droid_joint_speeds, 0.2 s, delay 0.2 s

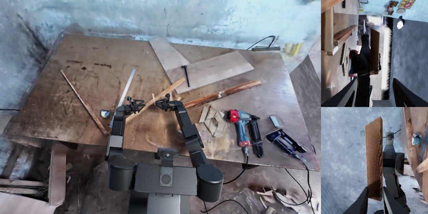R joints -44 -2 25 -45 -117 -2 72, 544 98 189, -3 99 16, -14 15 -98, 20. L joints 26 -21 -5 73 118 13 -65, 534 195 183, 45 -89 8, 6 12 99, 50. Camera -82 29 1271, 48 3 -88, 9 -100 2

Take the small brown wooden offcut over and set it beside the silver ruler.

[0.01, 0.00, 0.00, -0.03, -0.01, -0.04, -0.01, 1.00, 0.12, 0.20, -0.10, -0.08, -0.10, -0.01, 0.15, 0.50]
